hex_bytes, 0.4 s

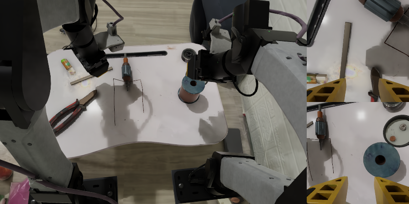R 139 476 314, -32 86 39, 95 30 10, 29. L -150 549 374, 4 100 8, 61 3 -79, 35. Camera 646, 4 91 42, 100 -4 0

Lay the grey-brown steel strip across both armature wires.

7FC8037FF8057F9804AF2829724822794755930922
